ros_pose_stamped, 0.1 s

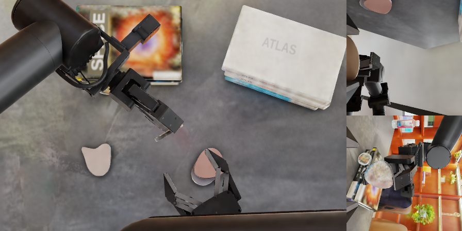R 238 11 148, 88 48 -9, 48 -88 4, 76. L 305 35 164, -62 -76 -19, -15 -13 98, 67. Camera 154 38 911, 22 -1 -98, -2 -100 0
right_pose: {position: {x: 0.2382, y: 0.0111, z: 0.1478}, orientation: {x: -0.711, y: -0.198, z: -0.658, w: 0.152}}
right_gripper: {position: 0.0765}
left_pose: {position: {x: 0.3048, y: 0.0346, z: 0.1641}, orientation: {x: 0.723, y: -0.271, z: -0.204, w: 0.602}}
left_gripper: {position: 0.0665}

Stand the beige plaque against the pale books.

right_pose: {position: {x: 0.2495, y: 0.0202, z: 0.1470}, orientation: {x: -0.708, y: -0.197, z: -0.660, w: 0.154}}
right_gripper: {position: 0.0750}
left_pose: {position: {x: 0.2918, y: 0.0228, z: 0.1613}, orientation: {x: 0.718, y: -0.278, z: -0.212, w: 0.602}}
left_gripper: {position: 0.0539}
